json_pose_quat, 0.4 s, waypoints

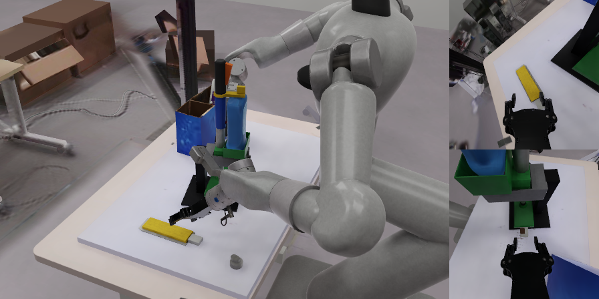R 384 -81 86, -16 64 -75, 97 24 0, 46. L 353 264 76, 69 -4 -72, -41 -85 -34, 64. Camera -165 1132 935, 35 -76 -54, -91 -42 0
{"right": {"position": [0.384, -0.081, 0.086], "rotation": [0.277, -0.575, -0.739, -0.216], "gripper": 0.046}, "left": {"position": [0.353, 0.264, 0.076], "rotation": [0.084, -0.890, 0.264, -0.362], "gripper": 0.064}}

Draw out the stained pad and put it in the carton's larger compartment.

{"right": {"position": [0.385, -0.081, 0.086], "rotation": [0.277, -0.577, -0.736, -0.218]}, "left": {"position": [0.365, 0.261, 0.071], "rotation": [0.022, -0.974, 0.085, -0.210], "gripper": 0.065}}
